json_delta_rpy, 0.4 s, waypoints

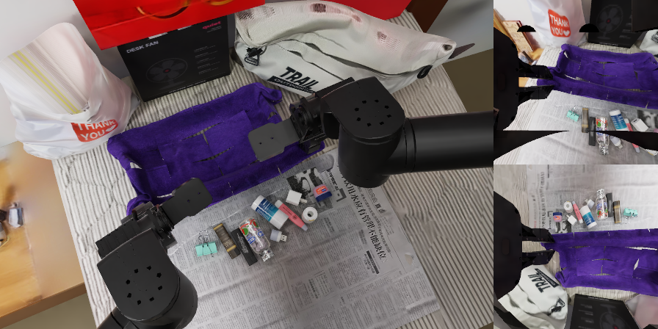R 435 -119 119, 14 -4 -99, 99 3 14, 20. L 393 225 120, 34 11 -94, -92 -18 -35, 15. Camera 192 100 961, 27 -11 -96, -39 -92 -1

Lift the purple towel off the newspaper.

{"right": {"position": {"x": -15.8, "y": 1.2, "z": -30.0}, "rotation": {"roll": 2.4, "pitch": -16.9, "yaw": 0.6}, "grip": 0.14}, "left": {"position": {"x": -20.4, "y": 3.2, "z": -30.0}, "rotation": {"roll": 2.2, "pitch": -16.4, "yaw": 0.7}, "grip": 0.09}}
